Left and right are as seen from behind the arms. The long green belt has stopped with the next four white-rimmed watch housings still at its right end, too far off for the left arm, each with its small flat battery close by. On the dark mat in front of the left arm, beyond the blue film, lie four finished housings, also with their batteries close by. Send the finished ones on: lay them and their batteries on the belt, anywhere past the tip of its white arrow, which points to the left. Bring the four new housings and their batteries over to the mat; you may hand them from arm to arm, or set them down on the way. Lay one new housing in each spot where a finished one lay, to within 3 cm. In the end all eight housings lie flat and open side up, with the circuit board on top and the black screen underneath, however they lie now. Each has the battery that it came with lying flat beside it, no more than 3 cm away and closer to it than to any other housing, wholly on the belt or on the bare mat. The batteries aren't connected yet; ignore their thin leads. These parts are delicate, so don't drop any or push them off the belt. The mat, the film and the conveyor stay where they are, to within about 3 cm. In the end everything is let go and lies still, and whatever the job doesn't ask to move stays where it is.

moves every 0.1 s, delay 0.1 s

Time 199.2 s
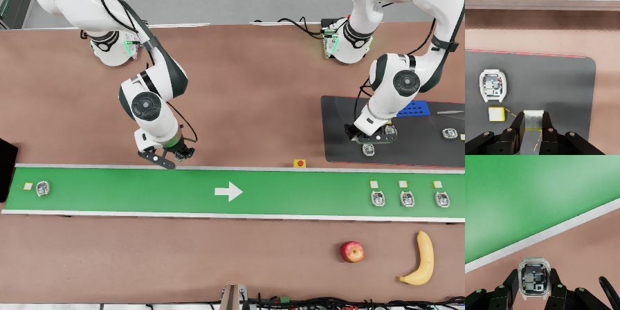C570 R450731335502600503409500540041e389610422 L613748354501600501400501500024e622596436

R544504510498494503490 L543493506
R543503510498494503490 L541493506
R544503511498494503490 L542493506
R544503510498494503490 L542493506
R543503510498495503490 L541493506
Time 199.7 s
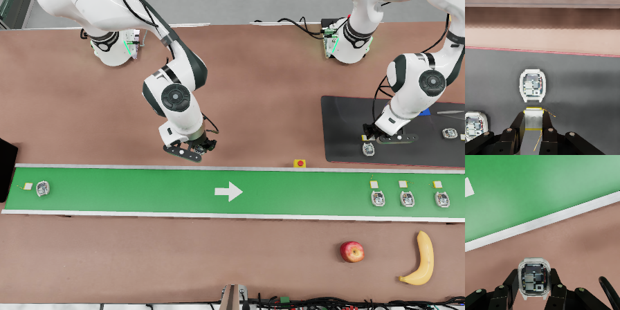C570 R466732340502600502405501532041e395614421 L629748354501600501400501500024e626596436

R544504510498495503490 L541493505
R545505510498495503490 L541493504
R544506510497494503490 L540493503
R545509510497494503490 L541494501
R545512510497494503490 L542494499
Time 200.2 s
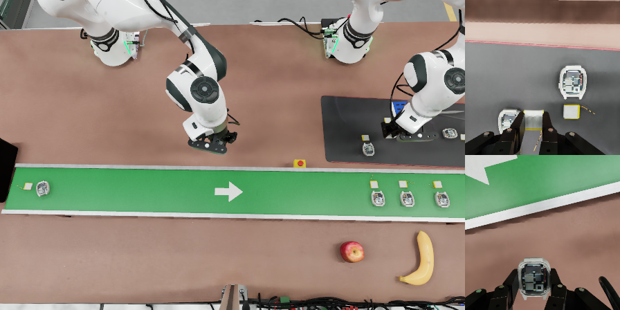C570 R483733346501600502403501523041e402619420 L645747356501600501400501500024e629596437

R544513509498495503490 L541496498
R544516509498495502490 L542498498
R544519508497495502490 L542501498
R542521507497495502490 L542504497
R542524508497494502490 L543508497
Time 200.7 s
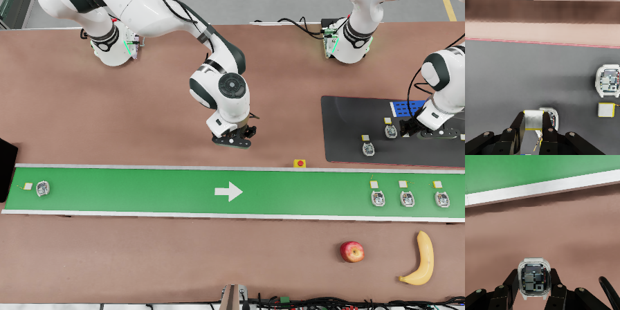C570 R499738351501600503401501515041e410627419 L661746356501600499400501499024e632596437

R542526508497494502490 L544510496
R541526507497494502490 L543512496
R539528506497494502490 L543516496
R535528504497494502490 L539519496
R529526502497494502490 L534520496
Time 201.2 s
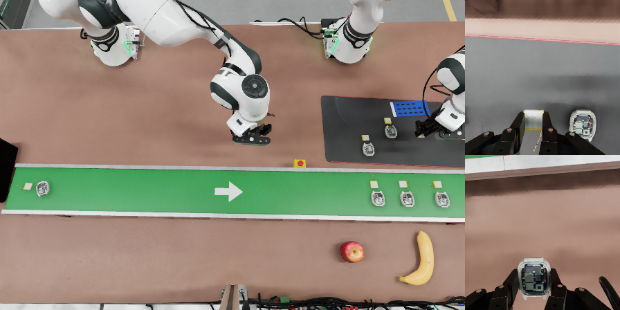C570 R513747356500600503400500507041e418639418 L676748356501600499400501499024e636599432

R521525499497494502490 L524522495
R515522497497494501490 L516523495
R510518496497495501490 L511522494
R507513497497496501490 L507518495
R506511497497497501490 L505515495
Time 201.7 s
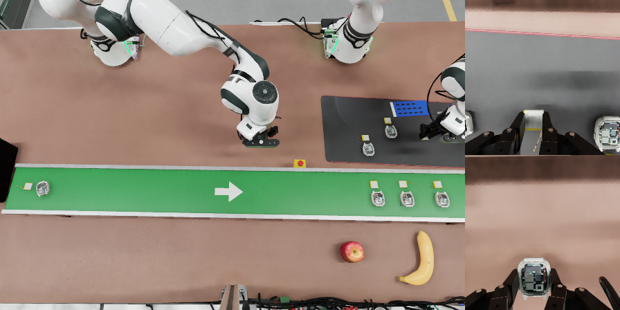C570 R518756357500600503400500501041e423649417 L683755356501600501400501499024e639602425

R505509498497498501490 L504513495
R505509498497498501490 L503513494
R504509499497499501490 L503512494
R505509498497499501490 L503512495
R505509498496499501490 L503512495
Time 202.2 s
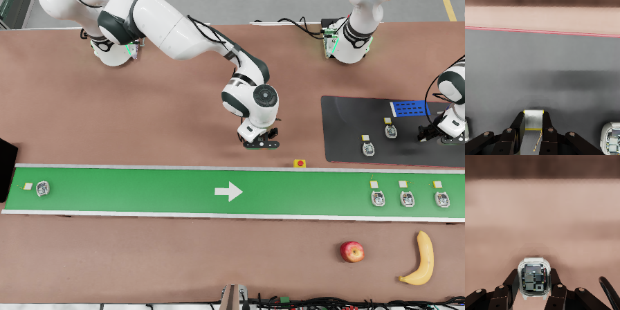C570 R519759357499600503400499501041e424652417 L684759356501600501400501499024e640604422

R505507498496499501490 L502510495
R505505498496499501490 L502507495
R505503498496499500490 L502505495
R505501497496499500490 L502504495
R505501497496499500490 L502503495
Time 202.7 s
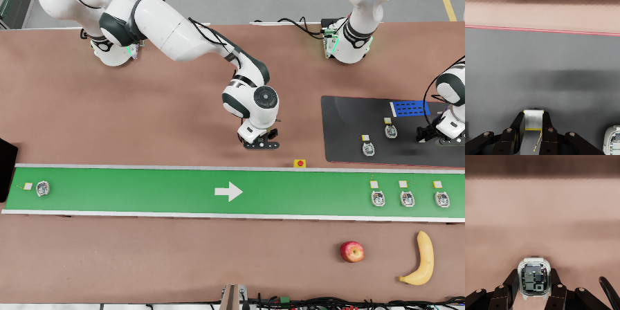C570 R519761357499600504400499500041e424653417 L684761356501600501400501500024e641605421

R505501497496499500490 L502503495
R505501498497499500490 L502503496
R504501499 L502503498
R503502500 L501502499
R502501499
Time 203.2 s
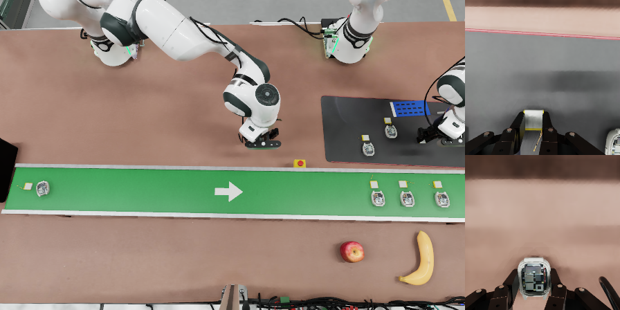C570 R520761357499600501400499498041e424654417 L684761355499600500400499500024e642606420

hold
hold
hold
hold
hold
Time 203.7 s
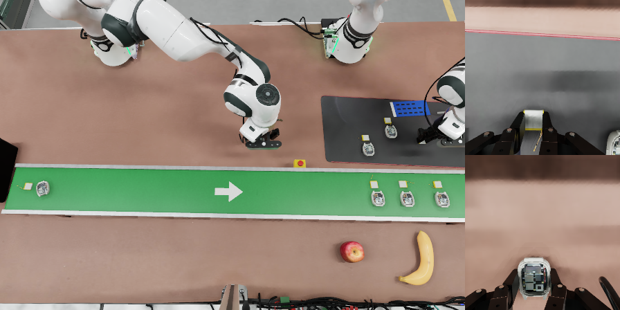C570 R520761356499600500400499499041e425654417 L684762355499600500400499500024e642606419

R499500501500500500517 L499499500500499500514
R499500501500500500517 L499499500500499500514
R499500501500500500517 L499499500500500500514
R499500501500500500513 L500499500500500500506
hold
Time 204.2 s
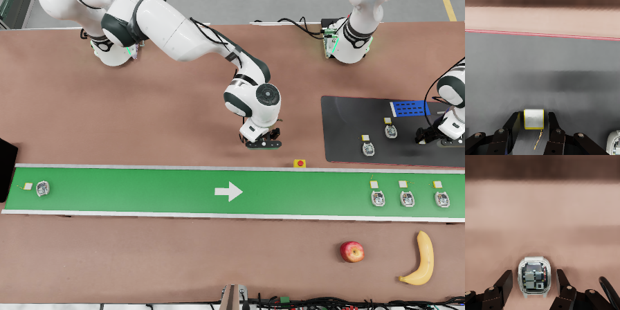C570 R520761356499600500400499499058e425654417 L684762355499600500400499500038e642606419

hold
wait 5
R498493501 L499494501
R498485500 L499488501
R498474500 L499483501
R497464501 L499479502
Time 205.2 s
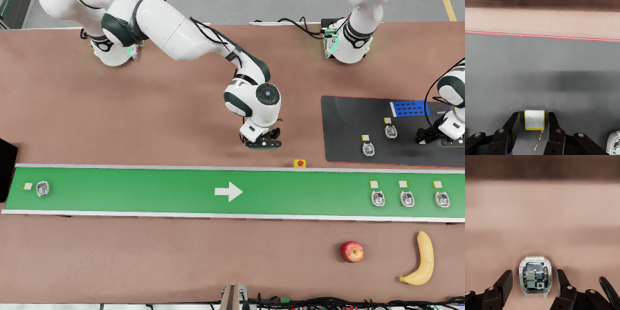C570 R521760356500600500400500499058e424653417 L685761354499600499400499500038e642606420

R496458502 L501476504501495500500
R493456504 L503476506502491500500
R492468505502500502500 L508479509502483499529
R491481506502500502500 L511482510502478499529
R491492506503500502500 L513486510502475499527
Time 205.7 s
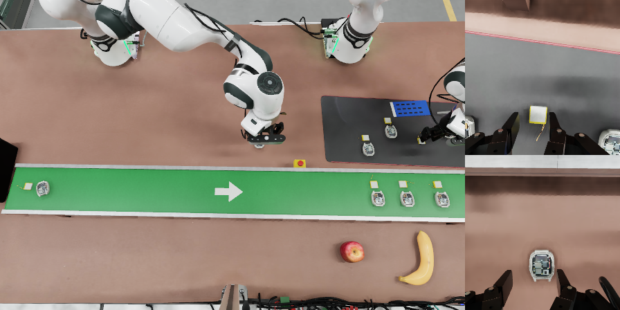C570 R522747355501600498400501499058e423648418 L686755354498600498401498489047e641604423

R491498506503501503500 L515488511502474500513
R492499505503501502500 L515490510502473500500
R494497504502501502500 L516491509502473500500
R496497503 L515492508502472500500
R497496502 L514493507502472501500
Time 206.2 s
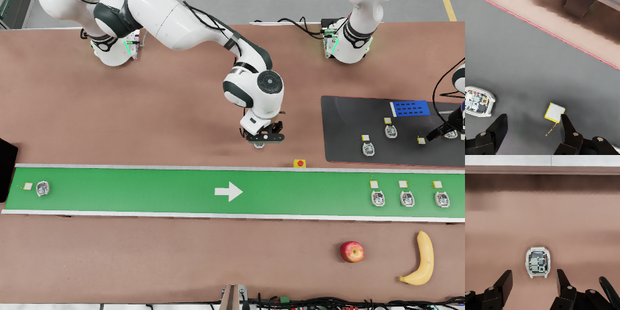C570 R520747356499600499400499499058e423646419 L693752356499600498410499457067e641603425

R498497502 L514494506501472501500
R500498502 L514496506501472501500
L515498506501472500500
L516499506502472500500
L516500506502471501500
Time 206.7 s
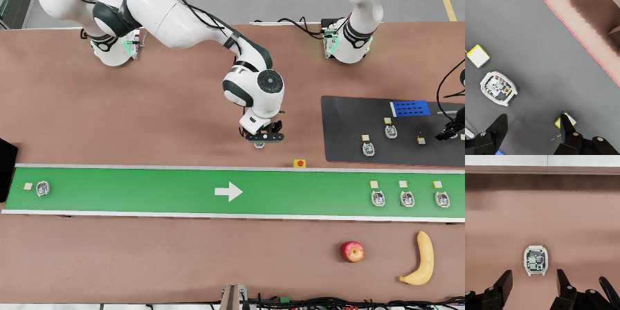C570 R520746356498600499400498500058e423646419 L699750358500600498430498429067e642603425

L517502505502471501500
L518503505502471501500
L519505505502472500500
L520506505503472500500
L520506505503472500500
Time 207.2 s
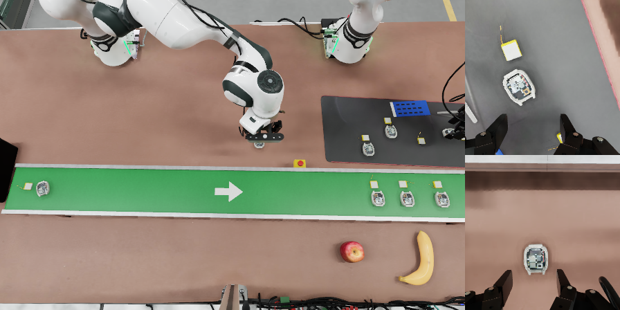C570 R520746357499600500400499500058e423646419 L705749360499600497459497409067e642603425

L519506504503473500500
L517505503503476500500
L515505503502479500500
L510505502502486500500
L509505503502489500500
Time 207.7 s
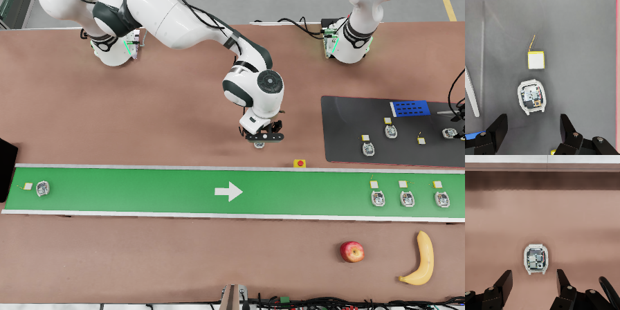C570 R520746357499600500400499500058e423646419 L710750361500600497487497401067e643605423

L510504503503490500500
L511504503503490500500
L512504503503491500500
L509505502502493500500
L506505502502496500500
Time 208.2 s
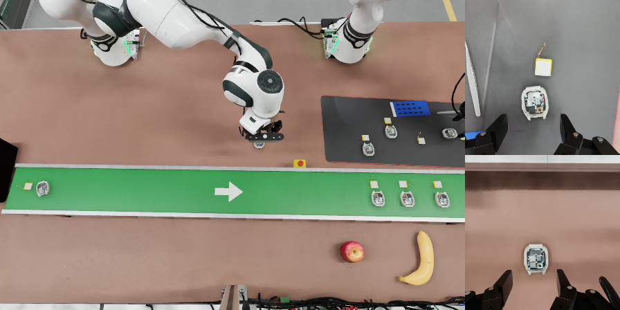C570 R520746357499600500400499500058e423646419 L713750362500600497497497400067e644605422

L504505502502497500500
L504504502503498500500
L504504502503498500500
L504504502503498500500
L504504502
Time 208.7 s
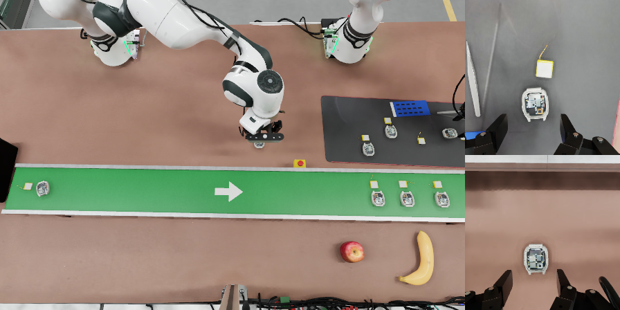C570 R520746357499600500400499500058e423646419 L714750362499600497499497400067e644606421

L503503501
L501502500
hold
hold
L500499501
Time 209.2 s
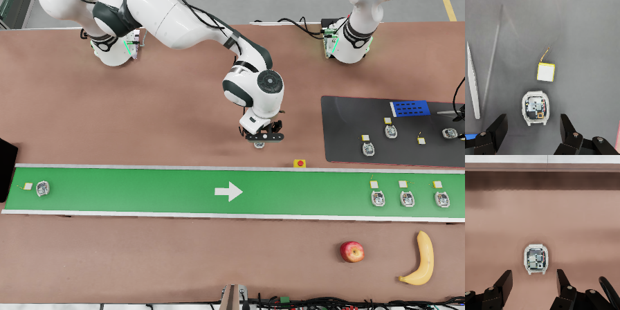C570 R520746357499600500400499500058e423646419 L714751362500600500501500400067e644607419

L500498502
L500499502
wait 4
L499506501500498500500
L498513501499496500500
L498519501499495500500
L499523500499494500500
L499523499499494499500
L500522497498495499500
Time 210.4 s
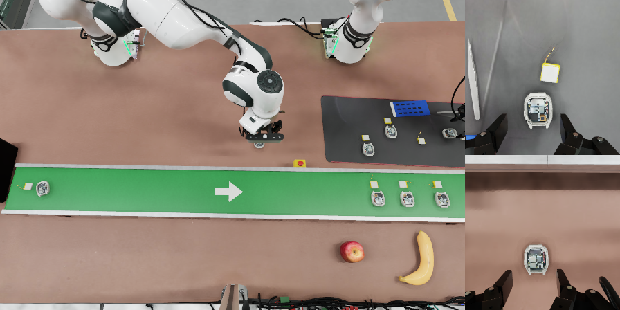C570 R520746357499600500400499500058e423646419 L714754363499600501504501400067e644608418

L500519496498496499500
L501517496498497500500
L501514496498498500500
L502513495497498500500
L503513494497498499500
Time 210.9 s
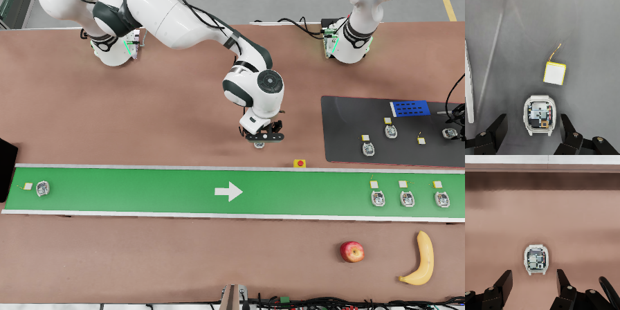C570 R520746357499600500400499500058e423646419 L713759364500600502506502400067e645611415

L503511494497499499500
L503509494
L503507495
L503506494
L503505494497499500500
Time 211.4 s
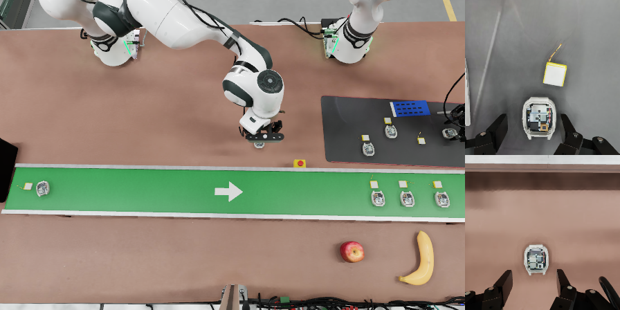C570 R520746357499600500400499500058e423646419 L714761364500600502507502400067e645611414

L503505494497499500500
L502505496
L502504498
L501503499
L501501499
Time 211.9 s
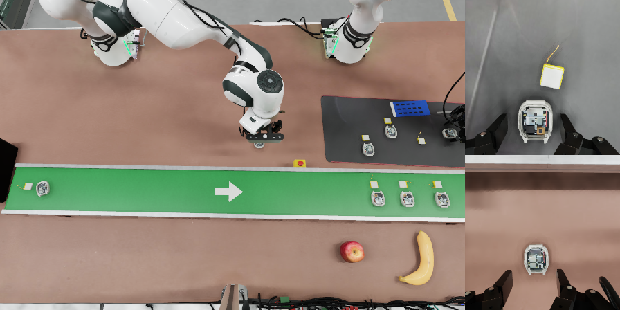C570 R520746357499600500400499500058e423646419 L714762363500600499508499400067e646612413

hold
hold
hold
hold
hold
L499499500500500500460
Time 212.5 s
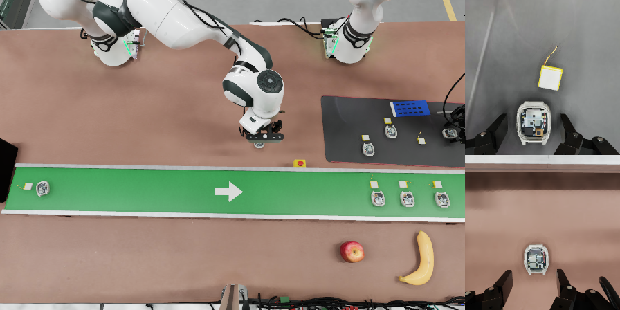C570 R520746357499600500400499500058e423646419 L714762362500600499508499400067e646612413

L499499500500500500460
L499499500500500500460
L499499501500500500460
L499499501500500500460
L499499501500500500460
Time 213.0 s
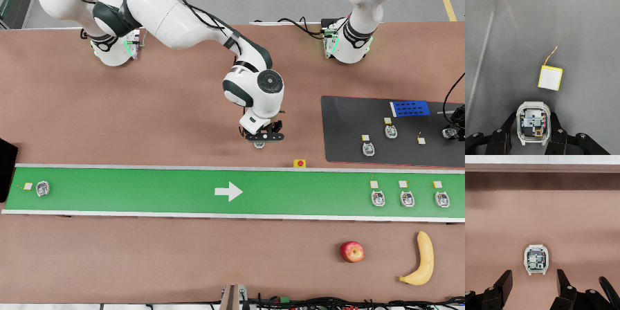C570 R520746357499600500400499500058e423646419 L714762362500600499508499400042e646612413

L499499501500500500460
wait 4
L499492501
L499485501
L498473497500504500490
L498462494500508500490
L495457486501516501490
L494456480502522501490
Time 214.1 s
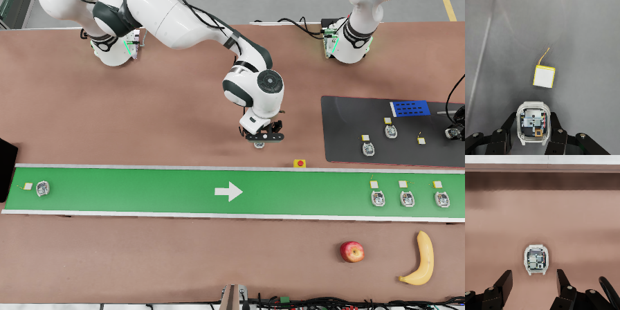C570 R520746357499600500400499500058e423646419 L715758360501600498504498400042e645611415

L495461474502525500490
L496466471502526499490
L496471468502527499490
L495474467503527499490
L496476465503527499490
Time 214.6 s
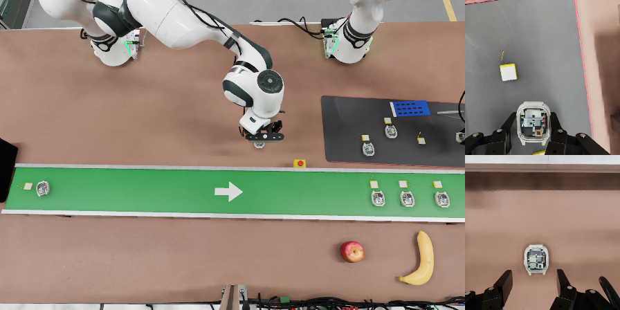C570 R520746357499600500400499500058e423646419 L712745349499600497473497404042e643607418

L497477464503527499490
L499480463503527499490
L501483463503527499490
L503488462504527498490
L505492461504526498490
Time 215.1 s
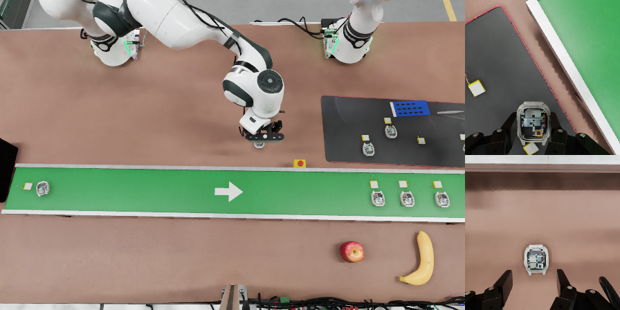C570 R520746357499600500400499500058e423646419 L708736334498600496442495418042e643608417

L506496459504526497490
L506497458504526497490
L507499458504527497490
L507500457504527498490
L507501457504526498490
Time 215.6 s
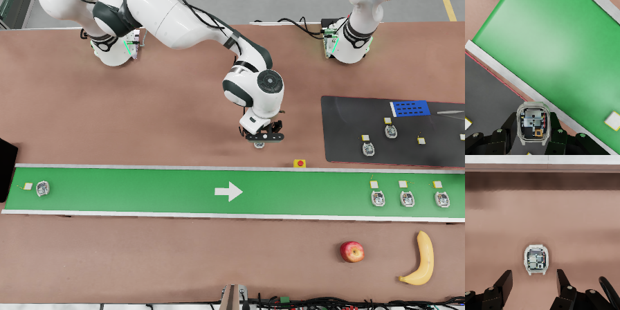C570 R520746357499600500400499500058e423646419 L705732319497600496418496442042e644613411

L508502456504526497490
L508503456503526497490
L507504455503526497490
L507508457503526497490
L508510460503523497490
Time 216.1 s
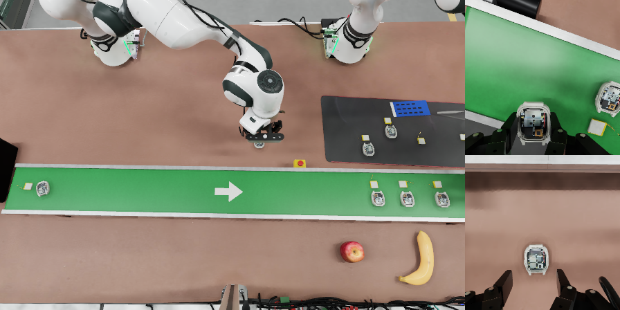C570 R520746357499600500400499500058e423646419 L703731303497600497404496473042e647622403

L510511468503518497490
L511516477503514497490
L512518485503511497490
L511519491503510497490
L510515494503507497490
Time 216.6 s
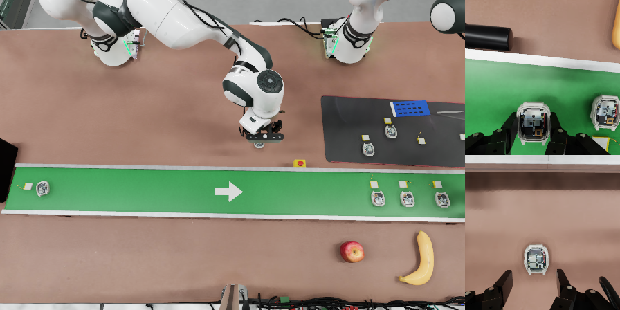C570 R520746357499600500400499500058e423646419 L702735292497600497400497494042e650632397

L510513497503504498490
L510511498503502498490
L510511500503501498490
L509510500503501497490
L509510500502501497490
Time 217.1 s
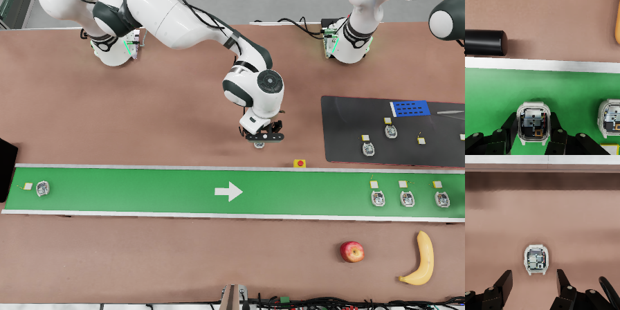C570 R520746357499600500400499500058e423646419 L702739291497600498400497498042e651636396

L508510500502501497490
L509508499502501497490
L509507499502501497490
L509505499501500497490
L510504498501500497490
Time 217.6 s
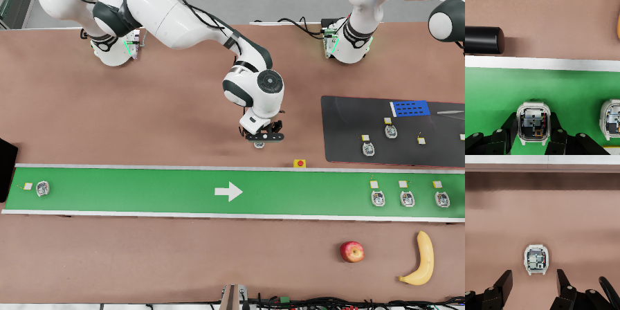C570 R520746357499600500400499500058e423646419 L702741292496600499400496499042e651637395

L510504498501500497490
L509504498501500497490
L508504498
L505503498
L503502498
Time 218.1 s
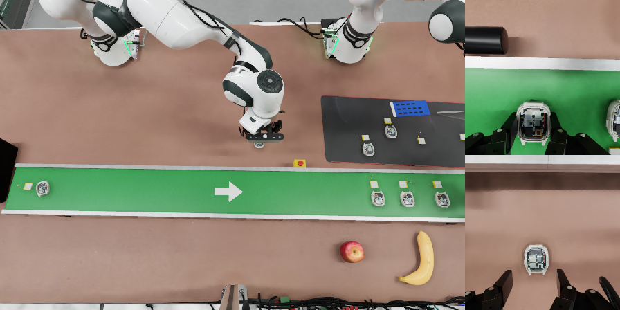C570 R520746357499600500400499500058e423646419 L704742292498600500400498500042e652638395

hold
hold
hold
L499499501
L499499502
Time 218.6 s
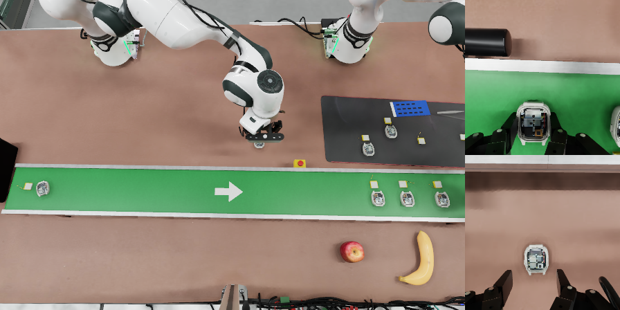C570 R520746357499600500400499500058e423646419 L704743291499600500400499499042e652639394

L499499502
L499499502
L499499502
L499499502
L499499502
L499499502501500500517
L499499502501500500517
L499499502501500500517
L499499502501500500510
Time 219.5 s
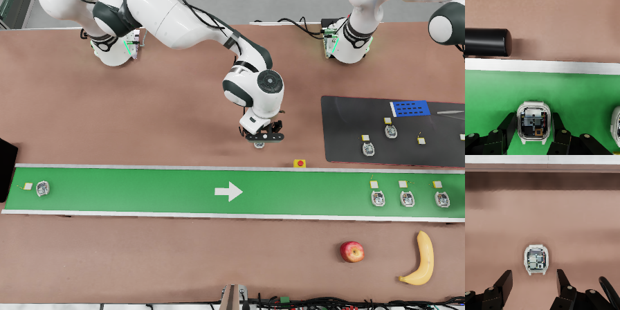C570 R520746357499600500400499500058e423646419 L705743291499600500400499499054e652639394

L499499502
hold
hold
hold
hold
